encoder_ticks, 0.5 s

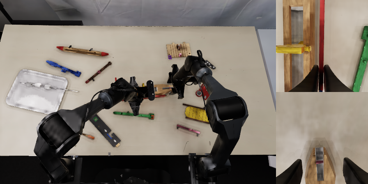R joints 9 118 -76 20 58 83, 356 -175 47, -7 24 -97, -99 -11 4, 53. L joints -46 111 -74 -4 40 42, 293 -19 76, 19 -25 -95, -98 -10 -17, 5. Camera 7 2 933, 34 -2 -94, 0 -100 2
2156,3390,1181,2274,2710,2997,53,1523,3307,1205,1999,2506,2531,5

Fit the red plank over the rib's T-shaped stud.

2170,3398,1213,2293,2646,2988,54,1532,3323,1186,2011,2511,2531,0
